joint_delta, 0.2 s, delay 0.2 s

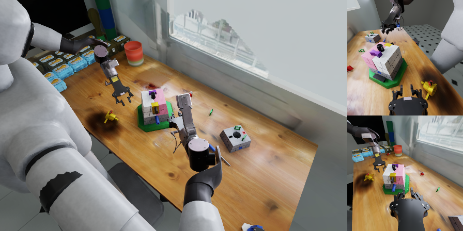R joints 25 79 -55 -116 59 -1 19, 396 -135 152, 48 79 -38, 85 -52 0, 20. L joints -79 63 111 -91 -46 -11 -55, 341 156 60, -14 -76 -64, -98 18 1, 29. Camera 49 -447 735, 45 43 -78, 69 -73 0

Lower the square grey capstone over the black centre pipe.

R627471542564459764628499 L500500500500500500500501
